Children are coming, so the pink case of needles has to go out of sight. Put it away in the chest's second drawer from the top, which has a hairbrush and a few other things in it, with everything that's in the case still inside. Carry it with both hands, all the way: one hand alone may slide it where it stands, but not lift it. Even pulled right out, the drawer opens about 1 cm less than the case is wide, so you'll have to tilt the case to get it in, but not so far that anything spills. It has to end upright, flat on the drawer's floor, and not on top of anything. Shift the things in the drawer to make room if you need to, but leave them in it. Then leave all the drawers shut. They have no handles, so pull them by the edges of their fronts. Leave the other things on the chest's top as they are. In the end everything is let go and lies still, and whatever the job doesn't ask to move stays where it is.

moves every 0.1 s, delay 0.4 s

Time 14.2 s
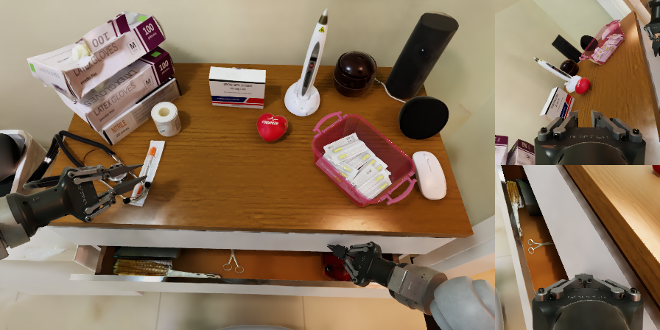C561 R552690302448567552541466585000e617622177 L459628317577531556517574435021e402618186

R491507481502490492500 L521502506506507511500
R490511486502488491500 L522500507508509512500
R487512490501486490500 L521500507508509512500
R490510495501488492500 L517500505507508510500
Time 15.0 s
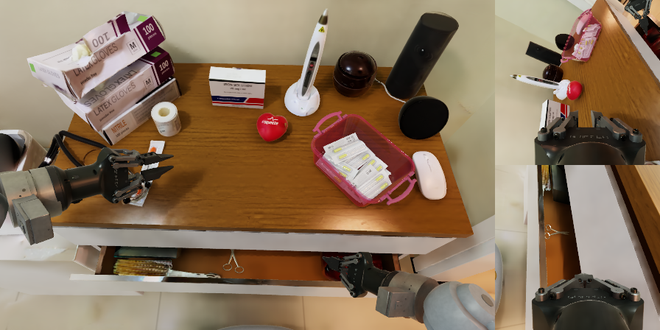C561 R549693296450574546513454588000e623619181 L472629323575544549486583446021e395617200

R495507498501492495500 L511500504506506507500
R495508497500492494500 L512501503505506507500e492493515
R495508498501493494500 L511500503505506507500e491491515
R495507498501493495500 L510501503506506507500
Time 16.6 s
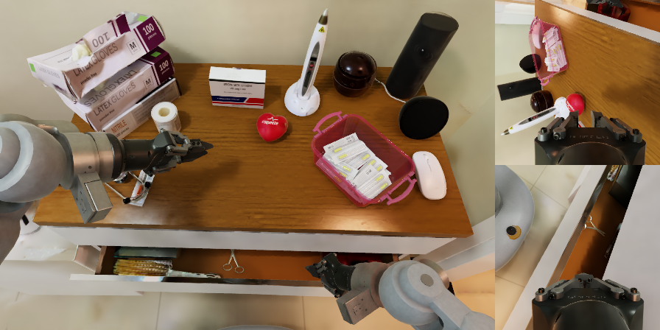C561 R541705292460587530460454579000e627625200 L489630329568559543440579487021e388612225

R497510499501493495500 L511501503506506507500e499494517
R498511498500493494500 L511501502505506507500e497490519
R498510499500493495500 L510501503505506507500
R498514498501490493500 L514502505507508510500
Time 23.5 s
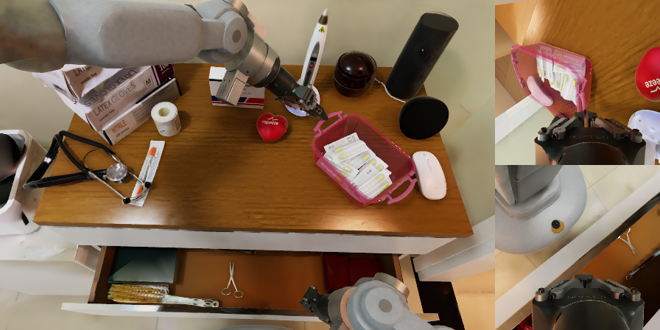C561 R539716274473595516425469559000e627627205 L547641354572569494450558564006e434546303

R501507485496499499500
R501507485496499499500
R501507485496499499500
R501507485496499499500
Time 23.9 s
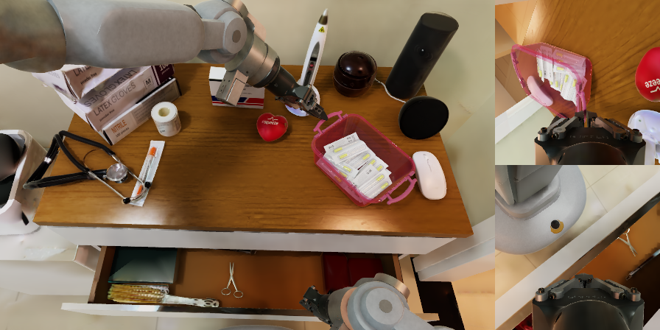C561 R539716274473595516425469559000e627627205 L547641354572569494450558564006e434546303

R501507485496499499500
R501507485496499499500
R502503488497499499500 L499500498500498500495
R502500491497499499500 L497500496500497500495
R504494496497499499500 L496500492500495500495
R505489503 L495500489500493500495e489488493
R506484510499499500514 L494500486500493500495e488487492
R506479515501499501505 L494500484499492501495
R507477515 L494500484499491500495
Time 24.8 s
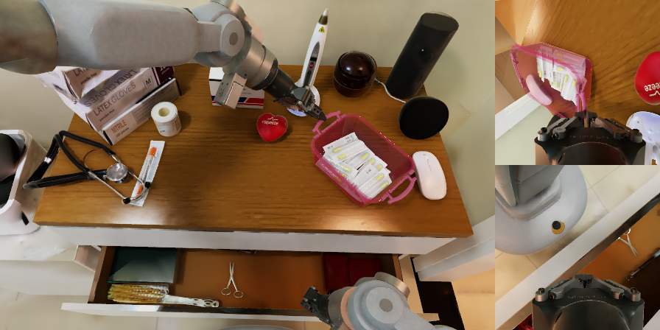C561 R539716273473595514425470559000e627627206 L546641353573569497448558562006e432545302

R507477513 L494500484500492500495
R507476512502499501500 L493500484499492500495
R507475511502499501506 L493500484499492500495
R508475510502499501507 L493500485500492500495
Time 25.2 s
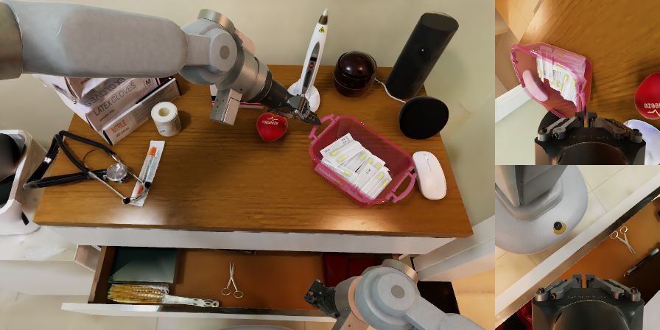C561 R541709275473596512424471559004e629626208 L543641350572569506440558555006e426541299

R507475510502499501506 L493500485500491500495e483503491
R509476509502499500506 L492500485499491500495e483505491
R508475509503499501500e515484509 L493500485499492499495
R508475509502499501500e516482510 L493500486499492499495
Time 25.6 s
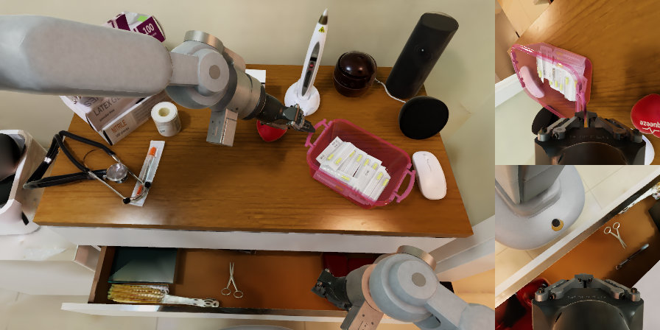C561 R544700279472595513424470557002e632623210 L540641346571569516433558546006e420539295

R509476509502498500500 L493500486499492500495
R508475510 L492500487500493500495
R507475509502499501500 L491500487500493500495
R507475510503499501505e514481507 L490500488499492500495
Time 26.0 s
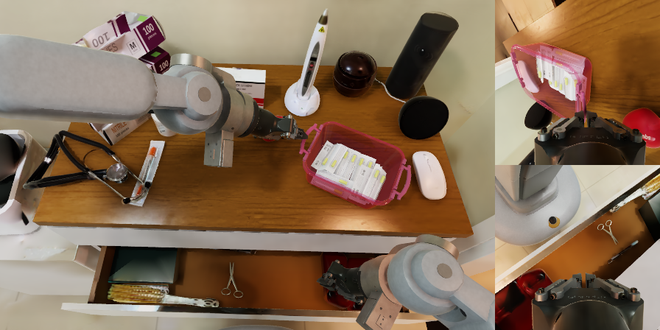C561 R547691282470594514424467556007e637618212 L536641342568569526428558537006e413540292

R508476509503499501505e515478508 L490499489499493500495
R509475509502499501505 L489500490500493500495
R509475509502499501500 L489500491500493500495e488507493
R509476510 L489499491499494500495e488508493
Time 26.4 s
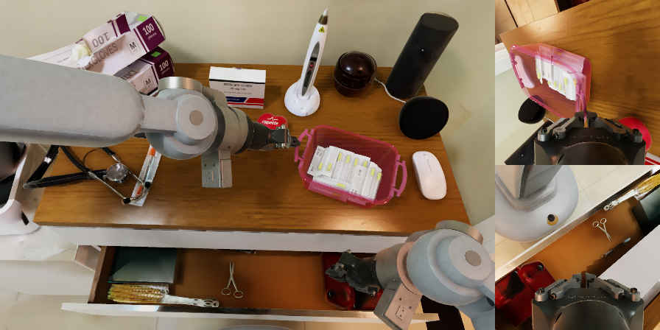C561 R550682285469594515423466554008e641612215 L532641338565569533424558528006e409541289

R508476509502498500500 L490499491499494500495
R508476509503498500500e512476507 L490499492500494500495
R508475509e513473507 L489499493500494499495
R508476510503499501506 L488500494500495499495
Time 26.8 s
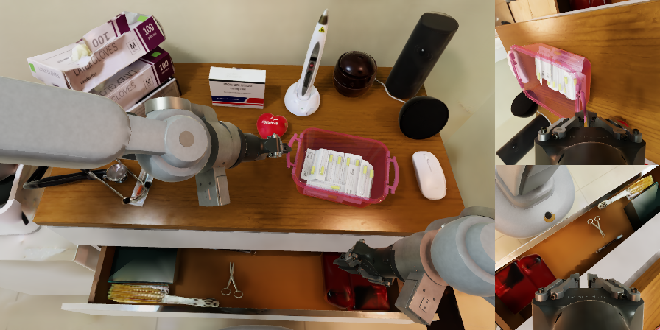C561 R553672288467593517423463552013e646604217 L527641334561569540421558520006e405542286

R507476511503498501506 L488500495500495500495
R507477511504498500505 L487499495500495500495
R505476514506498500500 L487499495500496500495
R503477514506497501500 L486499496500496500495
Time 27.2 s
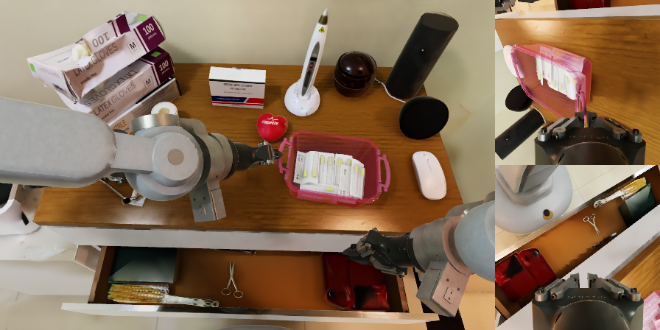C561 R555663291465592518423461550013e650596219 L522641331558569544420559513006e402543283

R503478515507496501500 L486499497500496500495e488507489
R502479516508496501500 L486499498500497500495e487507488
R501480515508496500500 L487499498500497500495
R500480515508496500500 L487499498
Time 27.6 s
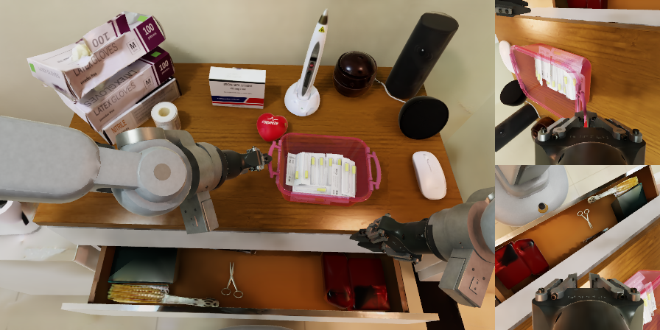C561 R557654295463590522422457545019e653589220 L517641329555569548419559508006e398544280

R499480517509496501500 L486499499500497500495
R500482520510496501500 L486499500
R500485520510495501500 L486499500
R500489522511495501500 L485499500500498500495
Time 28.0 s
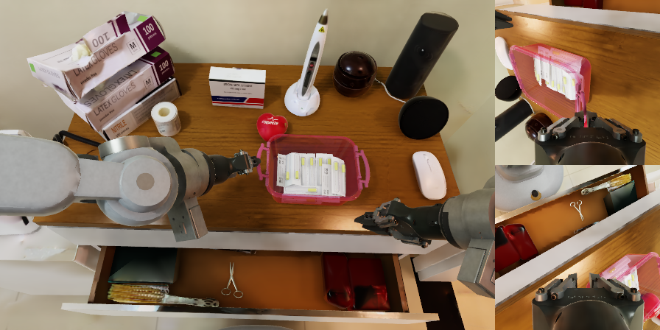C561 R557645301461587529420452536019e655583219 L511641328553569550419558505006e393546275

R501493522510496501500 L486499501e488508484
R501498513505497500500e498508498 L492499501e492507489
R501500512505498500500e497513498 L493499502
R499499514507497501500 L493499502
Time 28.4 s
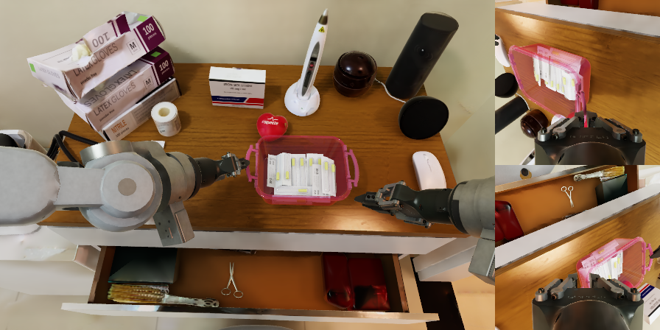C561 R556638309457581539419446522019e655580219 L506641327551569551419558503006e389546270

R498500512505497502500 L492499502
R499501510504498501500 L494498502
R500501507 L496498502
R499501505502500501500 L497498503
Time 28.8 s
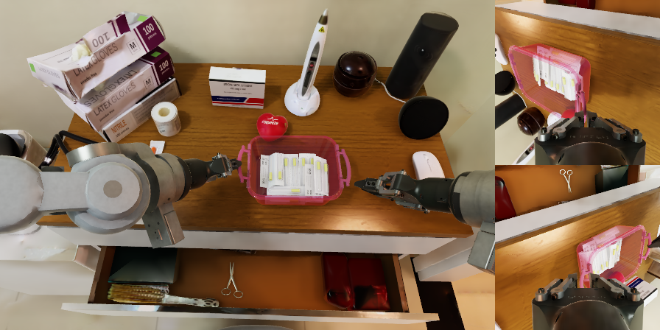C561 R557637316454577545418444512019e655581218 L502641327551569551419558502006e386548265

R499501506502499501500 L496499503
R500501505502499501500 L496499503
R500501506502499500500 L496499503
R500501505502499500500 L496498503
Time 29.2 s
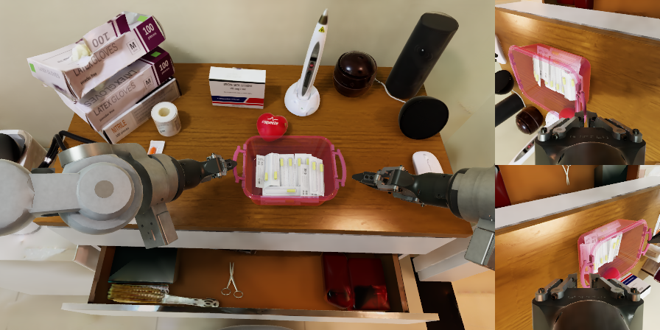C561 R556637319452574548418443507019e654584217 L500641327551569551419558502006e384549263

R499501506503499501500e500500500 L496498503
R500501503 L497499503
R502502501 L498499503
L499499503
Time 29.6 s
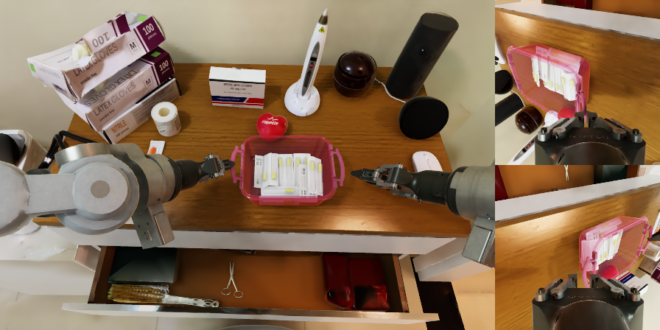C561 R556637321451572550419442504019e654585217 L499641326551569551419558502006e383549261

L499499503
L499499503
L499499503
L499499503
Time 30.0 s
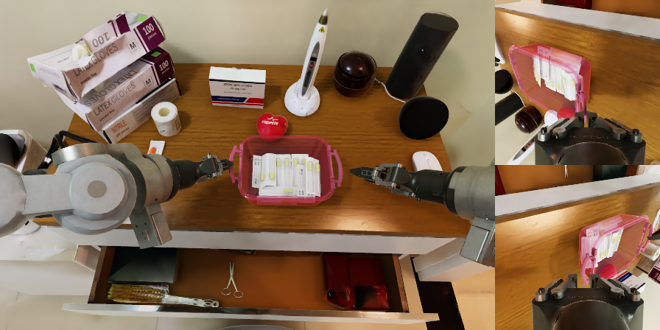C561 R556637322450570551419441502019e654585217 L498641327551569551419559502006e383549260

L499499503
L500499502
hold
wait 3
R496507505
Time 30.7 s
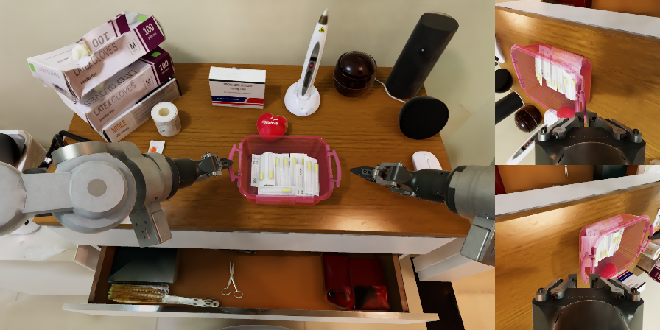C561 R556637323450570551419441502019e654586217 L498641327551569552419558502006e383549260

R493512509
R492509508
R493507507
R494507507
R494507505
R495506504e498505507
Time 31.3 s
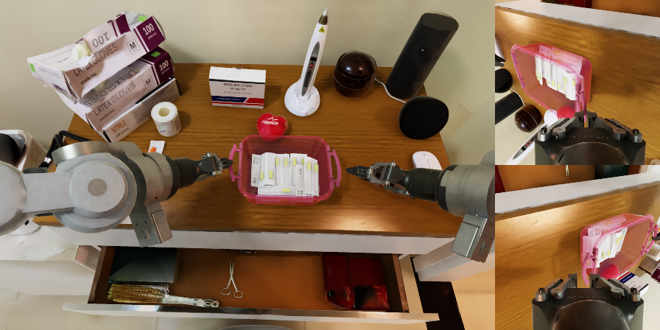C561 R554640325451570551419442502019e652592219 L498641327551569552419558502006e383549260

R496505503e499501507
R497504503
R498503504
R497503503
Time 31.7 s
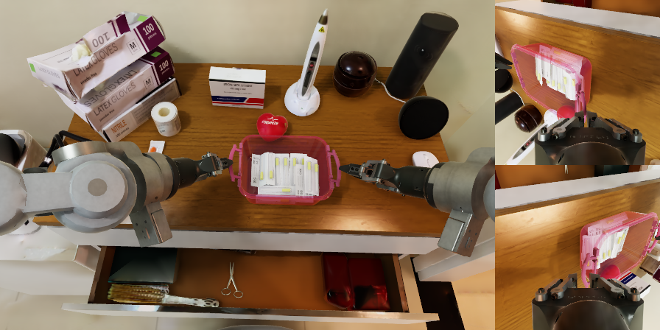C561 R552642327450570551419441502019e650598221 L498641327551569552419558502006e383549261

R497504503
R498503502
R499502501500501500481e501498504
R500500501500501500481e502496503
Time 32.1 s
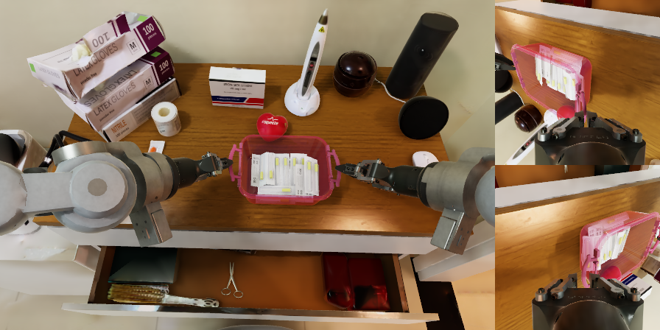C561 R551644328450570551419441502019e649599223 L498641327551569552419558502006e383549261

R500500500500500499489
R501501500500500499493
R501500500500500500493
R501500500500500500493
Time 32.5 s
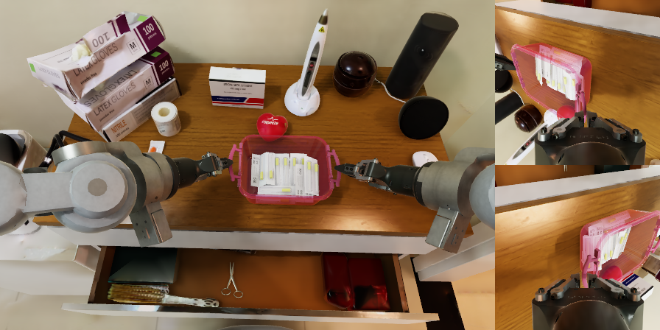C561 R550645329450570551419441502009e649600224 L498641327551569552419558502006e383549261

hold
hold
hold
hold
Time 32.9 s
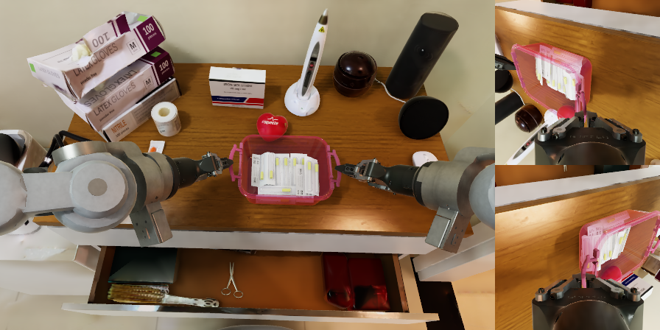C561 R550645329450570551419441502007e649599224 L498641327551569552419558502006e383549260

R500496500499500500493 L499496500
R500492499 L499492499499500500495
R500487500498500500493 L500487500498499500495
R501484500497500499493 L500485500497499500495
R500488502 L499488501
R499494502 L499495502
Re502496499
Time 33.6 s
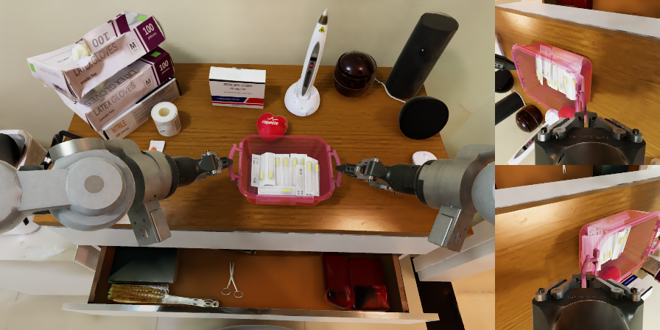C561 R550643328450571549419441504007e649599225 L498639327551570550419558501006e382548259

Re502496499
hold
hold
hold
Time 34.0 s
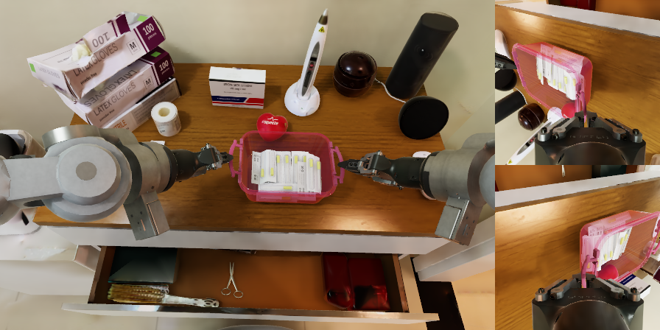C561 R550640328451573548419442505007e649599227 L498635327551570550419559500006e382547258

R498495493497500501493 L497497493497500500495
R496492485493500501493 L495493485493500500495
R497489480492500500493 L496488480491500500495
R497489477491500499493 L496488478491500500495
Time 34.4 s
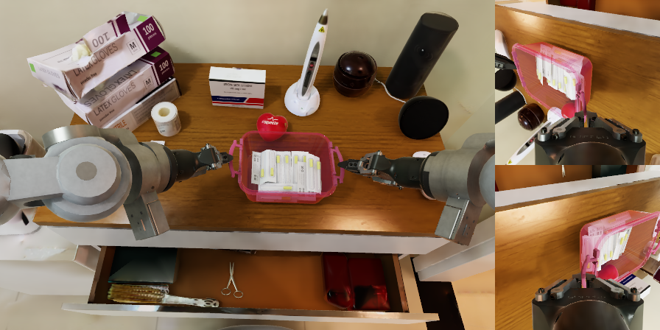C561 R550640328451573548419442505007e650598228 L498635327551571550419559500006e382547258

R497492475490500499493 L496491476491501500495
R497494475491500499493 L496493476490500500495
R497498474491500499493 L496496475490500500495
R496499474491500499493 L495498475491501500495e493513486
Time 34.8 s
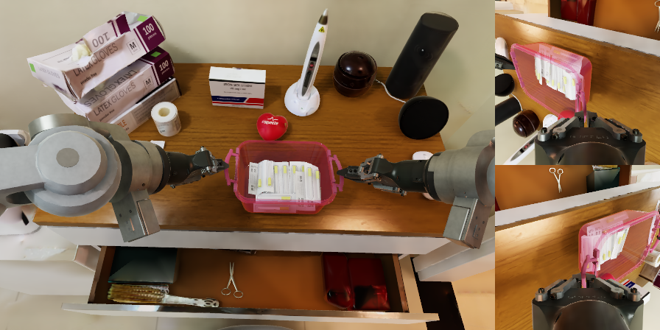C561 R548637321450577540420442511007e650596229 L497633320550576541419558493006e380547254

R496501474491500500493 L495499474492501500495e493515486
R497501473491500500493 L496500473492500500495
R499502472491500499493 L498501472492500500495
R500502473492500499493 L499501474492500500495
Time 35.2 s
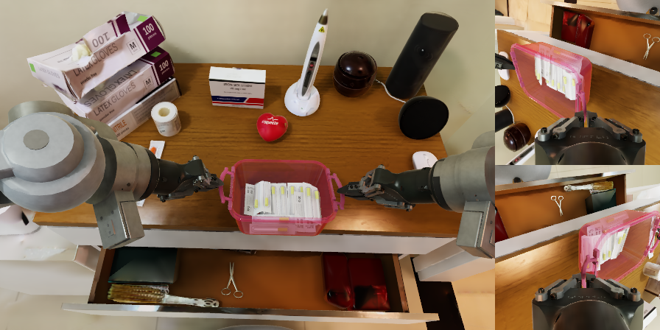C561 R546636310450582528419444519007e651594231 L494631310550581529419556484006e378548248

R500506473492500499493 L499505475492501500495
R501510473492500499493 L500508475493501500495
R501515474493500500493e507481490 L500513475494501500495
R501518475494500500493e507481489 L500517475494500500495e498511497
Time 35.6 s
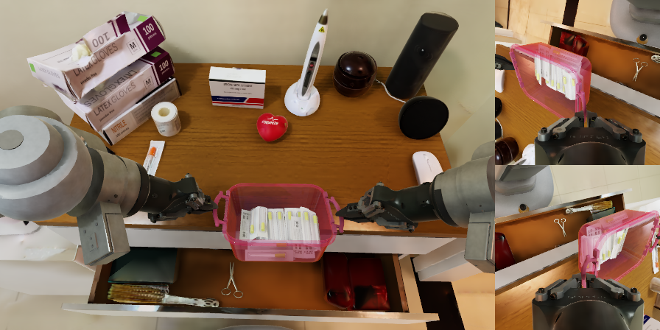C561 R545636299450585517420447527007e651592231 L493632299550585519419553477006e376552243

R502522477494499499493 L500520478495500500495e499511498
R501523481495500499493 L500522481496500500495
R501526484496500500493 L500524485497501500495
R501528485497500500493 L500527486
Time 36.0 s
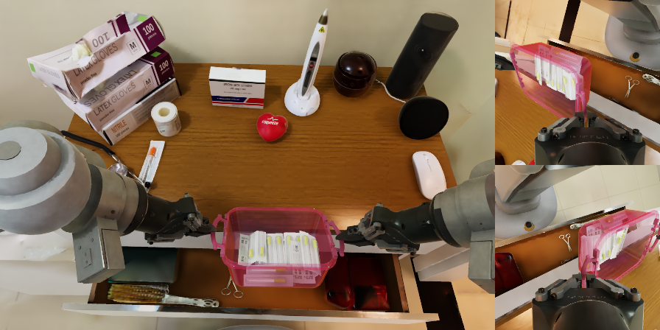C561 R544640289449586509420449532007e653587228 L492636290550586510418551472006e375553241

R501532488 L501531489498500500495
R501535490 L501533492
R503536494 L503535495e504510518
R505536495 L505535497e506512522
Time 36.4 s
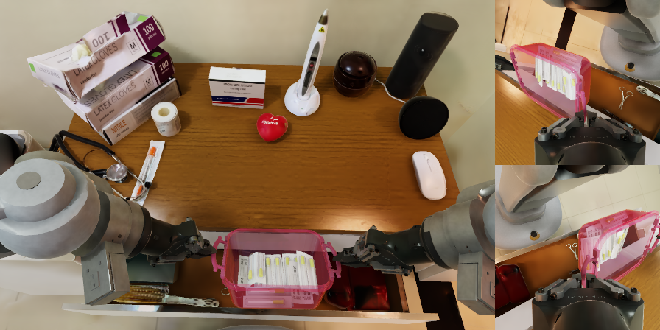C561 R544649282449586505420451534007e654585224 L492645283550586506418549470006e375556242

R509535497 L508534499
R510535497 L510533499
R511535497e497510492 L510534499
R511535497e496512492 L511534499
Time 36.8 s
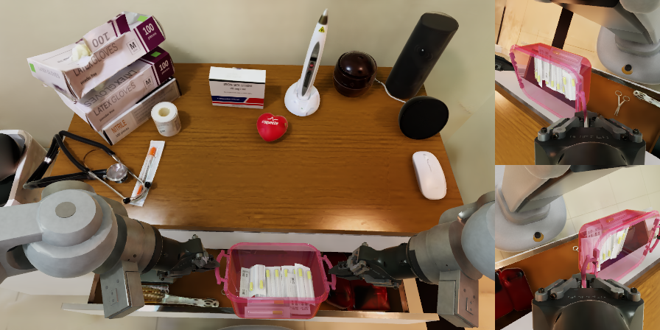C561 R545662280450586504419451534007e654586222 L493658281550587505418549469006e377559248

R512534499 L512534501e514522526
R513534500 L512533502e514525523
R510531500 L510528503
R507527500 L506525504
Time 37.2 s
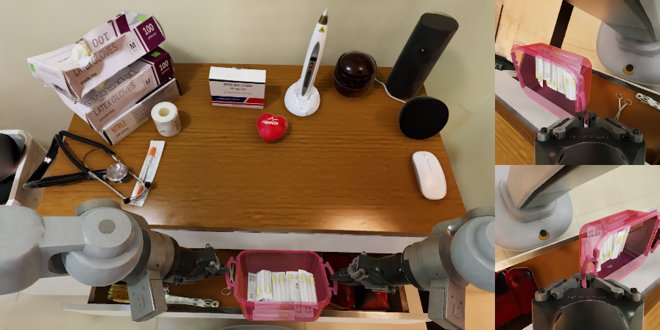C561 R550676280450587504419452534007e653588219 L497671281550587505418549469006e382563260

R503524502 L503522506
R501522504 L501521506
R499519506 L499519508
R499517507 L499517509e504512502
